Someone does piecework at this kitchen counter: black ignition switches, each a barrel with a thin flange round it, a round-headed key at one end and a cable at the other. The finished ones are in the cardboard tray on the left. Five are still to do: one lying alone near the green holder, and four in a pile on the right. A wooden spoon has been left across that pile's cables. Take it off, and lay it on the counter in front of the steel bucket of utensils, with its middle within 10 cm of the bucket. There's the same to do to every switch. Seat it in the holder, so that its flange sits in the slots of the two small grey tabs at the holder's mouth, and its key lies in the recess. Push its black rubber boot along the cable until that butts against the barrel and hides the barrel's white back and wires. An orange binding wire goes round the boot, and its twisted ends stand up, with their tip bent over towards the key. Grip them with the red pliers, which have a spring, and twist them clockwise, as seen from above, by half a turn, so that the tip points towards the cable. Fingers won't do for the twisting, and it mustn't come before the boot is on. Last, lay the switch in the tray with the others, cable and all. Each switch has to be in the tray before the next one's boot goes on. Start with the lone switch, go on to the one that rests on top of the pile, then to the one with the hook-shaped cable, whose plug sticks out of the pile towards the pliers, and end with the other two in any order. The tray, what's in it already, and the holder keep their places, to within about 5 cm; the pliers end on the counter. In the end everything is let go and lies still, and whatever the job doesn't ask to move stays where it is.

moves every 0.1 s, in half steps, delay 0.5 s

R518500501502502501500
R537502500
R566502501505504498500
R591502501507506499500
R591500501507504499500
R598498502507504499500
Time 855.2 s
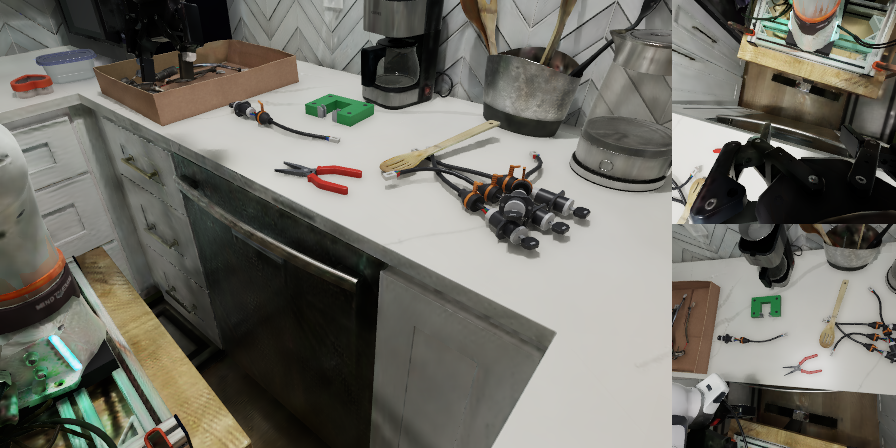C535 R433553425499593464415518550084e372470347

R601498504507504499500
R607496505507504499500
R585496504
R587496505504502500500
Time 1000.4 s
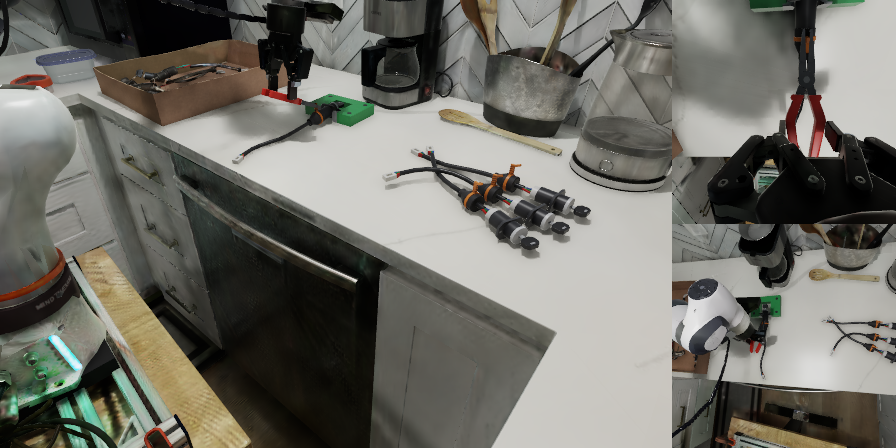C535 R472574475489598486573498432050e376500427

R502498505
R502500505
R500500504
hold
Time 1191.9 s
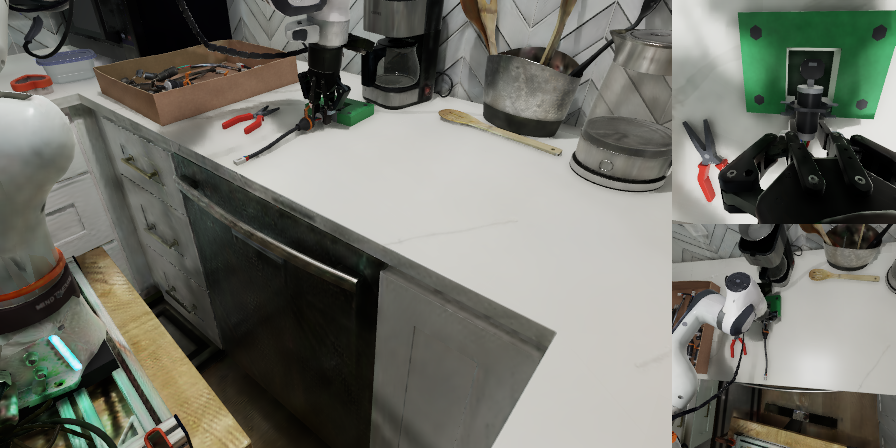C535 R491595496492600506577510437027e398502431

R478468474492502486500e438490495
R462476458490502485500e416486490
R448490445490502485500
R448510441493504492500
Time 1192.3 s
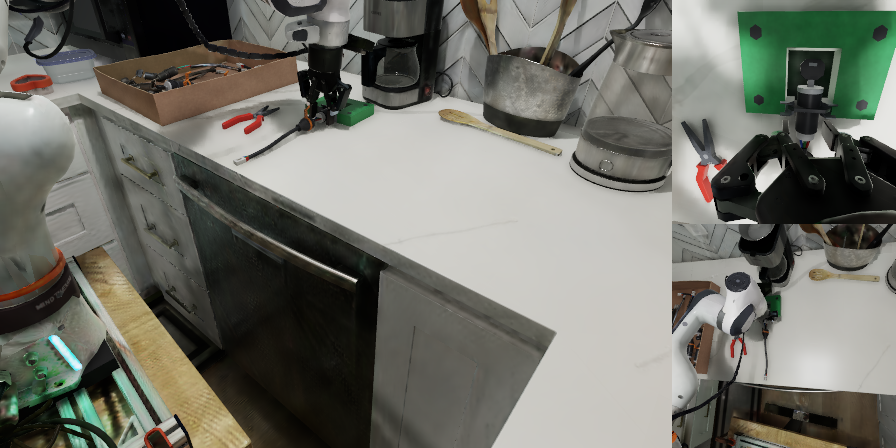C535 R491596496492600505578509438046e397502431

R457522439496504495500
R473520450
R486512464e475488488
R492502477e485490489
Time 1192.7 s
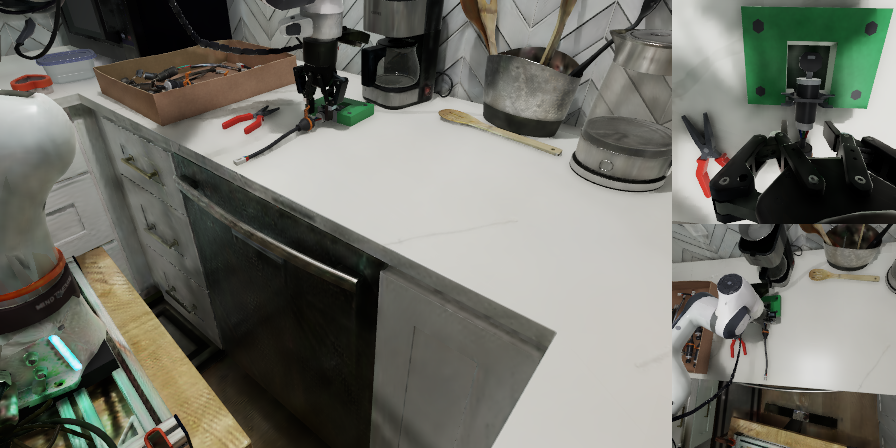C535 R488592493498600502578503438046e391502430

R494498485
R494500490
R493500492
R492500493503500499460
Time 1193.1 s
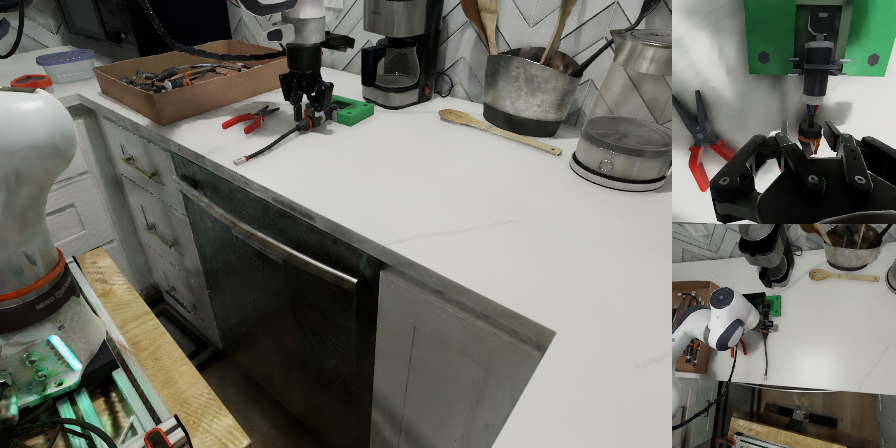C535 R483595487500600499578499437046e383501429

R495500497503500499460
R496498500502500501460
R497498501502500501467
R497498501502500501469
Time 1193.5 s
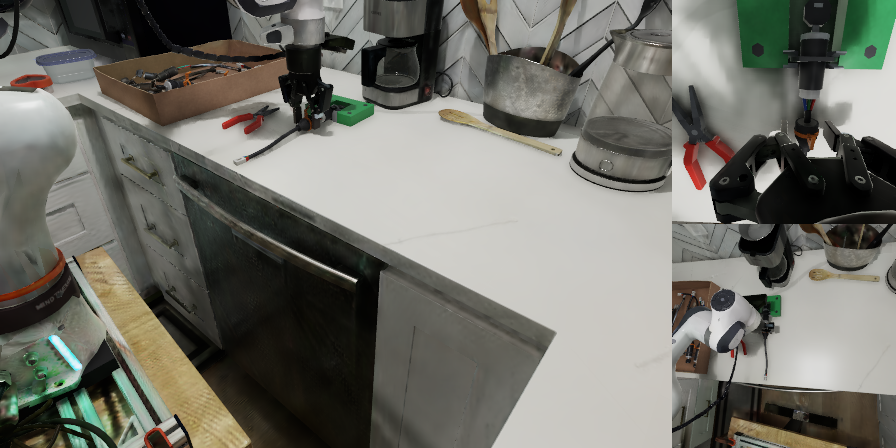C535 R483595485500600499577499437044e381501429

R497498501502500501469
R497498501502500501469
hold
hold
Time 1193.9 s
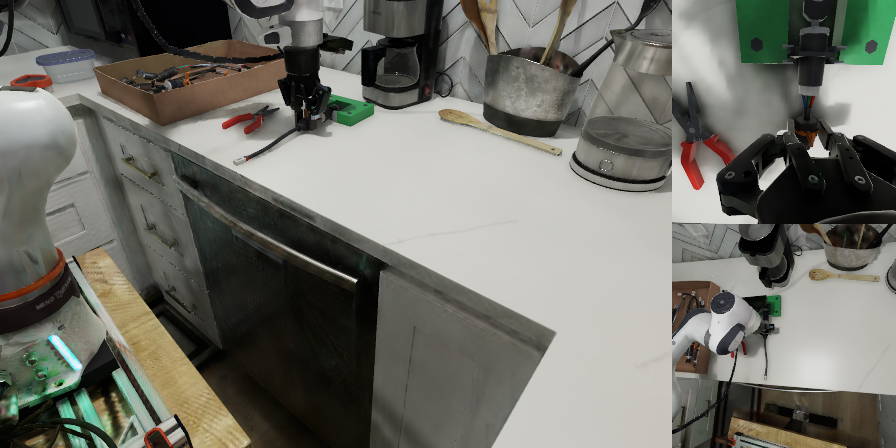C535 R483595485501600499577499437031e381501429

R498498503
hold
R500510504
R502520504
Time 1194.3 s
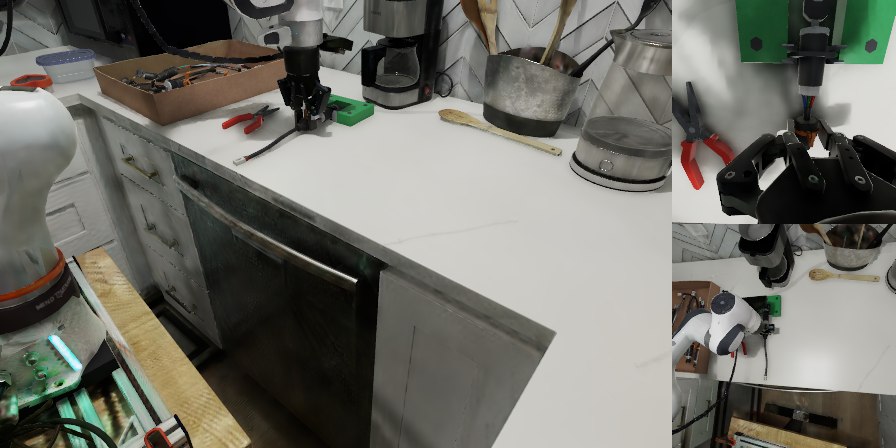C535 R482595485501600500577499437031e381500429

R513522517
R524520527
R533522539
R541524549e545550539
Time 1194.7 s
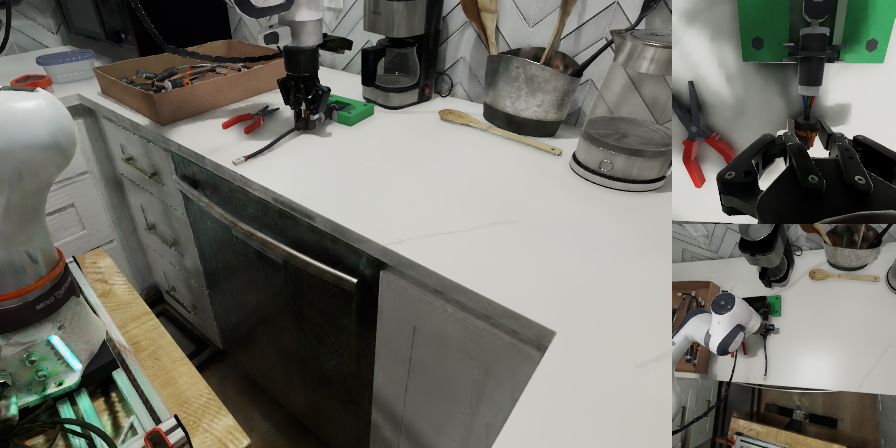C535 R482595485501600500577500437031e381500428

R537524544e537552540
R538526547
R537526544
R537528544
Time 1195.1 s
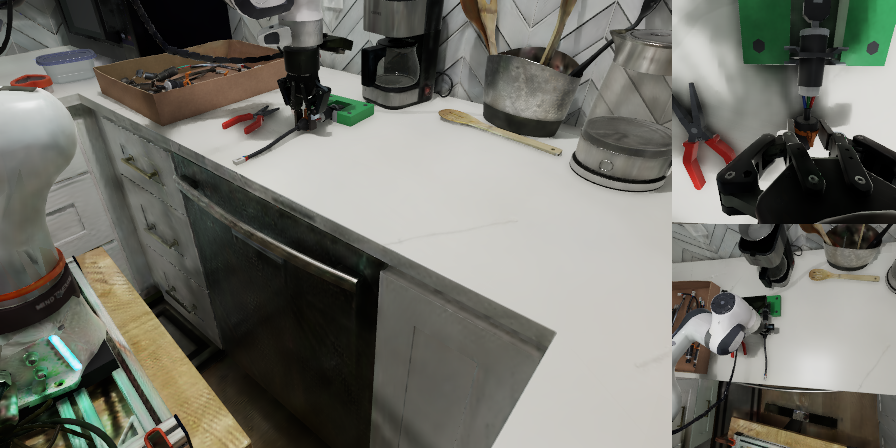C535 R483595486501600501578500437031e382500429

R531528538
R529528535
R527530534494502499490e522564538
R527530534494502499490e522566538
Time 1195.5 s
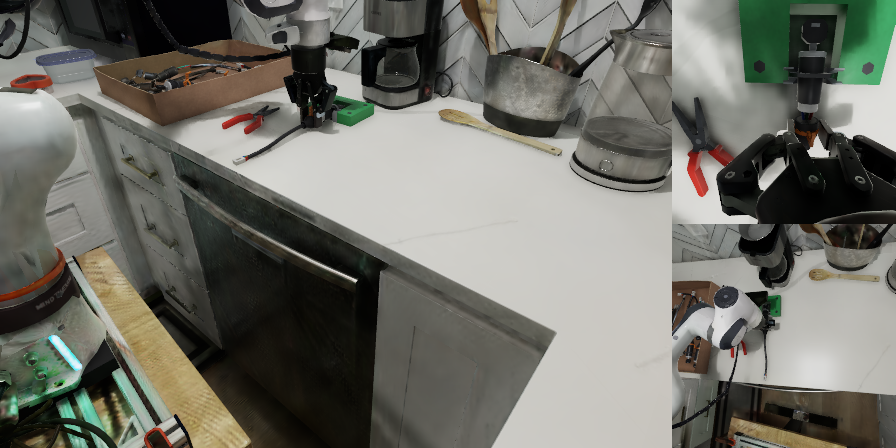C535 R486595490500600502578502437031e385502430

R529530535494502499490
R528532532492502498490
R528532532496502495490
R528532532497502494490
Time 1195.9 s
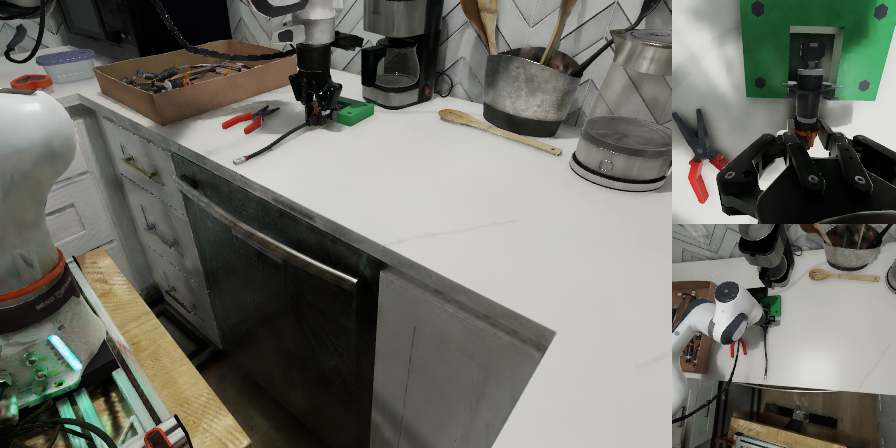C535 R488595493500600503578502438031e388504432

R528532532497502494490
R528532532497502494490
R528532532497502494490
R528532532498502492490
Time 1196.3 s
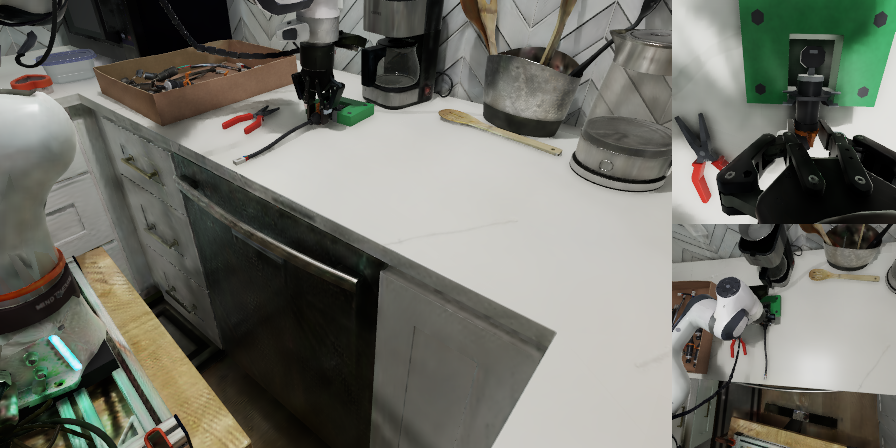C535 R489595493497600501578503438031e390506433

R528532532498502492490
R528532532498502492490
R528532532498502492490
R528532532498502492490
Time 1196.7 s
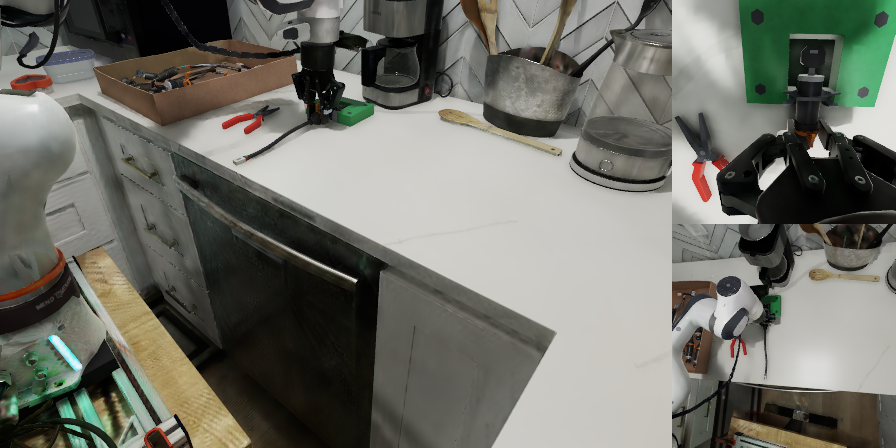C535 R489595493497600501578503438031e390506433

R513516517498502492490
R500498500498502492490
R500498500498502492521
R503500499497502494521
R503504499496502495521
R504510498496502495513e486534517
R506488494495502497505e488526514
R505466491495502497500
R481438496496498495500
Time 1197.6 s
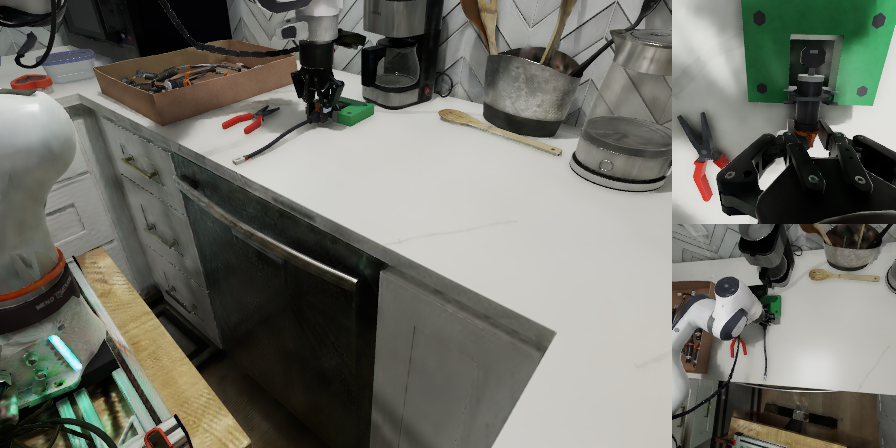C535 R489593494499600502578502438038e388506433

R460416505501494494500
R430438513508490491532
R407468514512486491532
R396496513515484490528
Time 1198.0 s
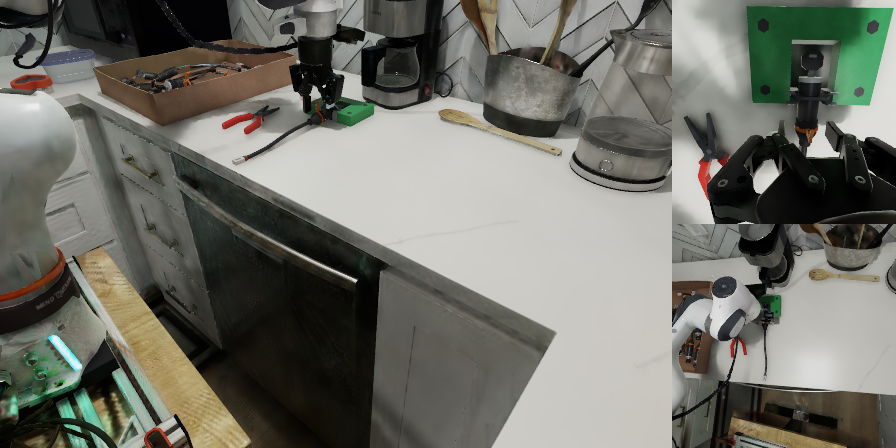C535 R489589494501600503577501437052e385506433

R397510511519484488519
R401514508519486488510
R404512508520486488500
R406512509520486488500
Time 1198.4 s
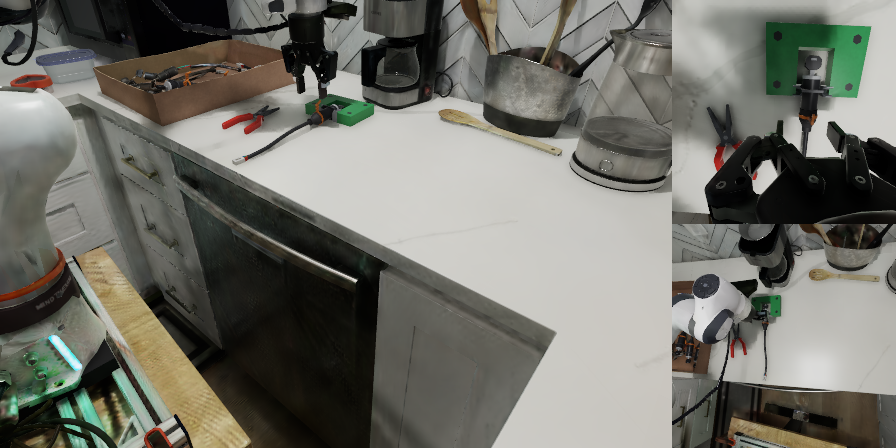C535 R483579497505600507580500440064e378504430

R409514511521484487500
R414514509520484488500
R438536508515488490500
R460556505511492493500
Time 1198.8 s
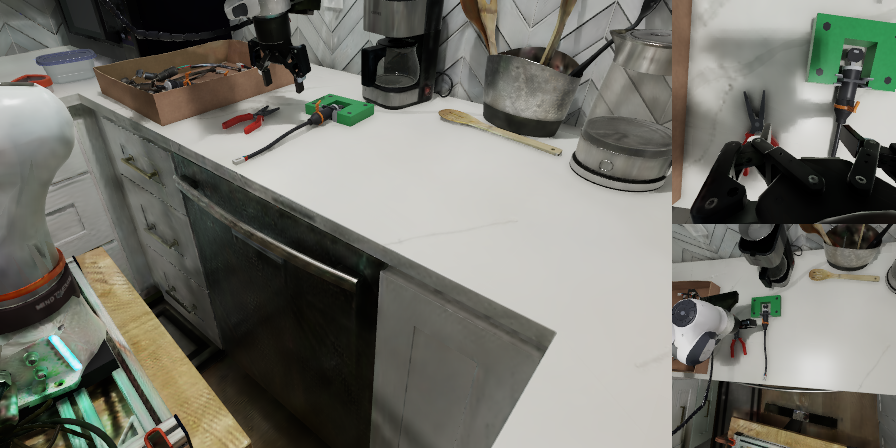C535 R465581501512598518585500447083e360501422

R486546504507496495500
R502552504
R509550505
R510540510
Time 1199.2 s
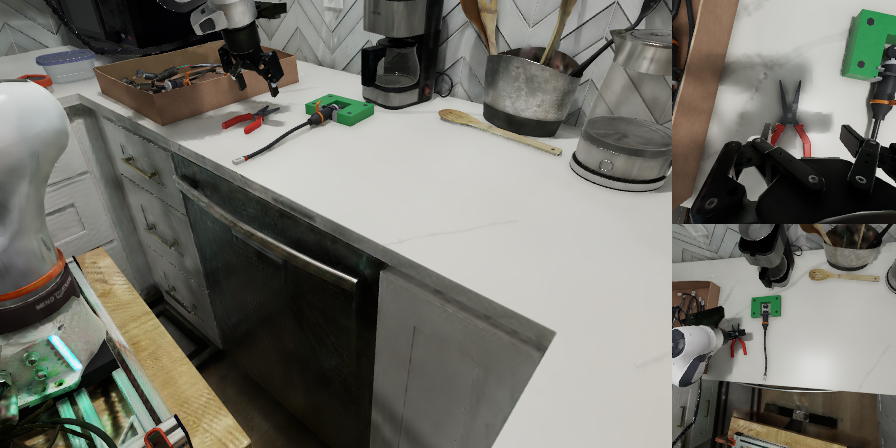C535 R453584503515595528588500453083e351501416

R505534498
R502524492
R499518486
R496512491
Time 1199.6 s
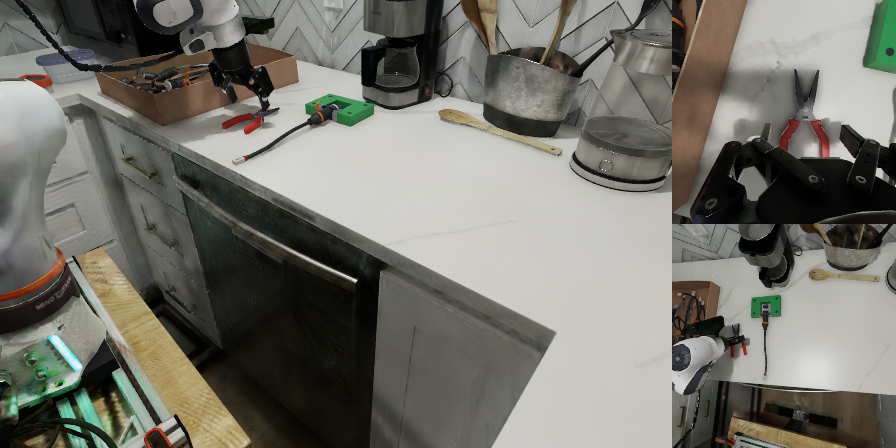C535 R450592502515594531589501454083e348501414

R493508492
R492504493
R493502492
R494500490
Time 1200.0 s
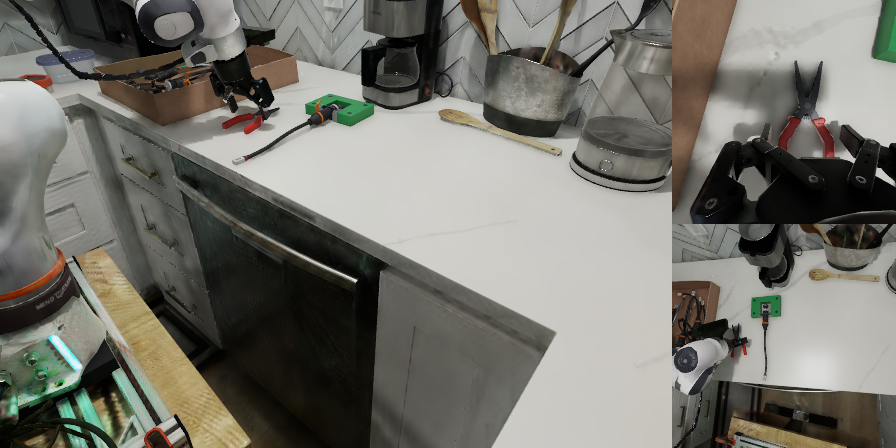C535 R450596500515594531588501453083e348502414

R495498488
R496494491e494494490
R499492497e498494492
R499492502
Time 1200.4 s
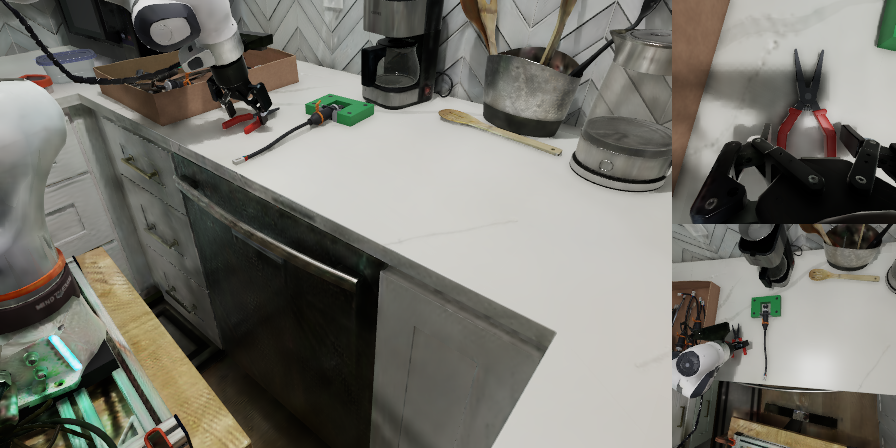C535 R448598498515594531588501453083e346502413

R500490504
R502490505
R501490507
R501490507
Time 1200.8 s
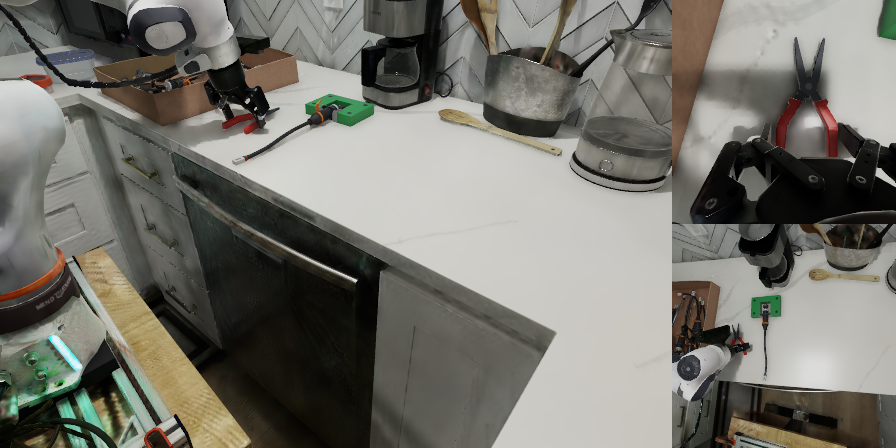C535 R447599496516594530588500453083e345502412

R499492506
R499494506
R497496505
R497498505
R498498503
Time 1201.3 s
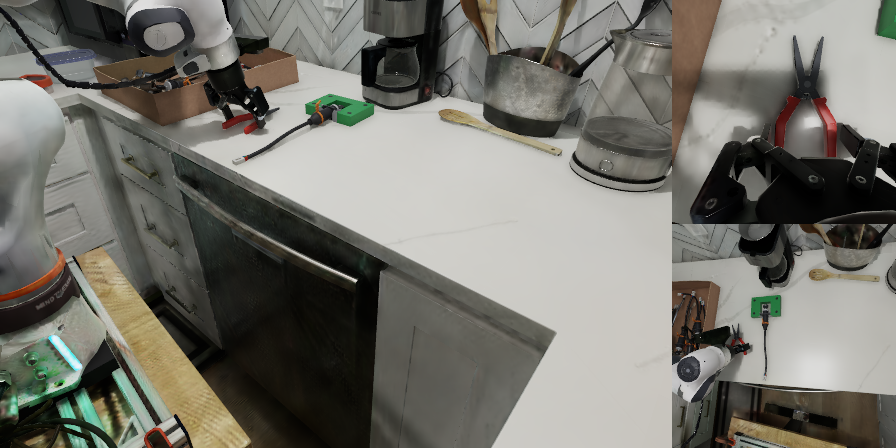C535 R448598495517594530589499453083e345502411

hold
hold
hold
hold
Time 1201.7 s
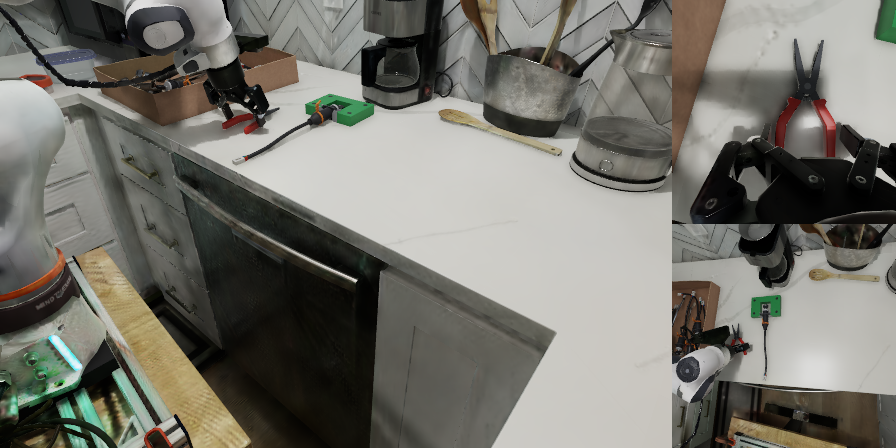C535 R448597496516594531589500454083e345501411

R502500501498500499478
R502500501498500499478
R502500501498500499482
R501502498497500501491
R500508496
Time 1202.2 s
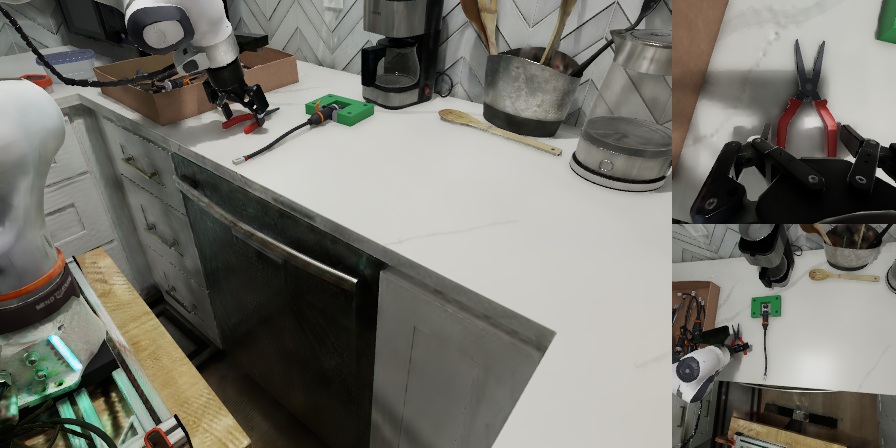C535 R447597496516594531589500454082e345501411

R500508496
R500508496
R500508496
R500508496
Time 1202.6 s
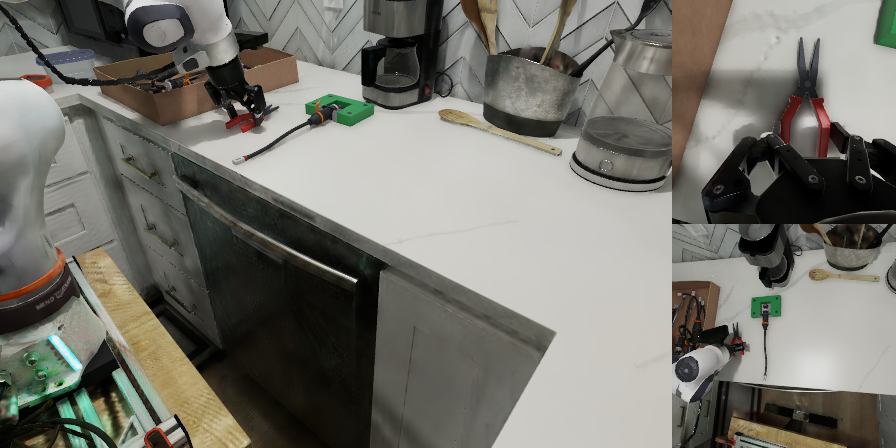C535 R447596497516593532589500454062e345501411

R500506496
R500508496
R500480496
R500454496
R504414498497496501500
R506378506499490502500
R512386516498476503500
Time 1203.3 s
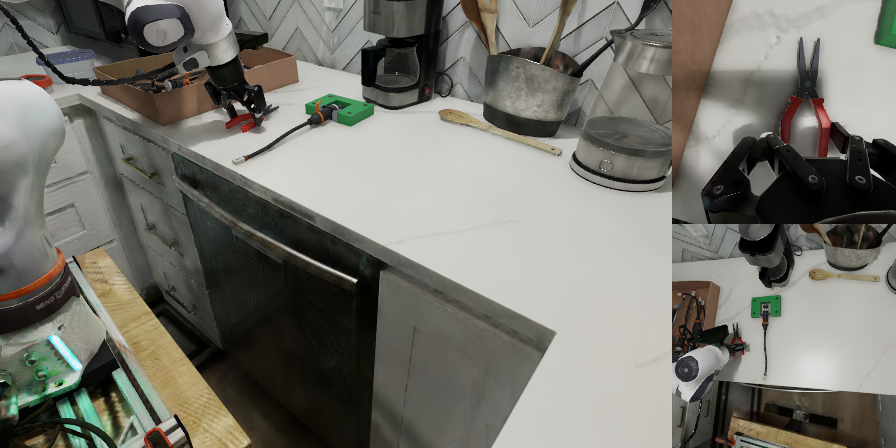C535 R447596497516594531589500455062e345501411

R516408521496464507500
R520438521493454508500e576442504
R528454523492448509500
R529460526492446509500
